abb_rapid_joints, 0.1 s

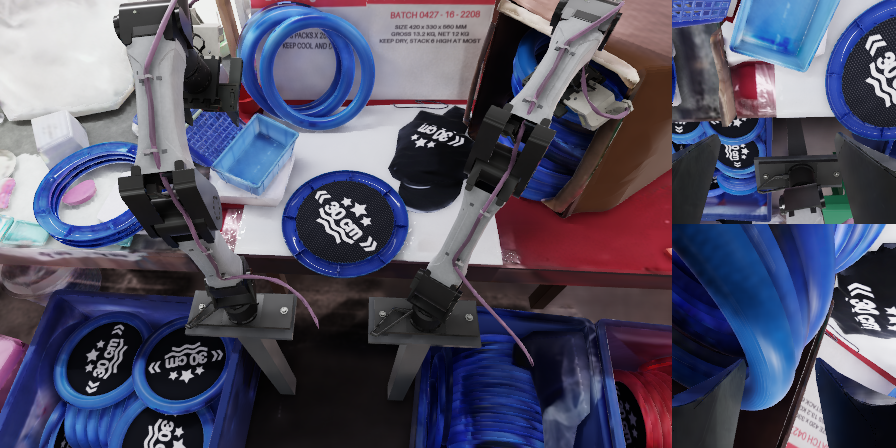R joints -33 116 131 -82 2 112, 407 -420 272, 32 -25 -92, -50 78 -38, 52. L joints 11 86 109 -88 6 11, 271 231 311, 43 -2 -90, -3 -100 1, 87. Camera -313 -55 872, 53 6 -84, 5 -100 -4
T_ROB_R: MoveAbsJ [-32.7,116.1,131.4,-81.8,2.0,112.4], vmax, fine, tool0;
T_ROB_R: g_MoveTo 52.4;
T_ROB_L: MoveAbsJ [11.0,86.0,109.3,-88.3,5.8,10.7], vmax, fine, tool0;
T_ROB_L: g_MoveTo 87.0;

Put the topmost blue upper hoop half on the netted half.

T_ROB_R: MoveAbsJ [-32.6,116.3,131.4,-81.7,2.0,112.5], vmax, fine, tool0;
T_ROB_R: g_MoveTo 9.3;
